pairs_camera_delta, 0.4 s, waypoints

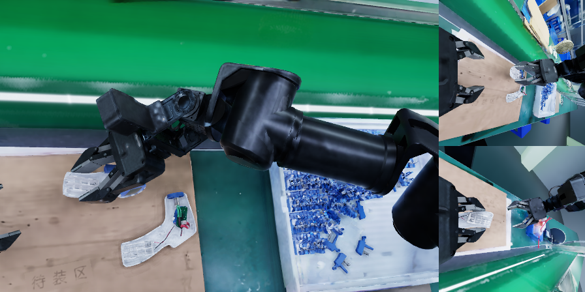R -201 57 742, -83 50 26, -36 -83 43, 42. L -313 97 703, 40 -4 92, 41 90 -13, 66. Camera 856, 32 -32 -89

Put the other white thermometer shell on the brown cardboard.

R: position x=-56 y=+44 z=+28 rotation rx=+20.6 ry=+11.8 rz=-8.0 grip=-42 | L: position x=-11 y=+2 z=-2 rotation rx=-2.7 ry=-1.7 rz=-0.4 grip=+1
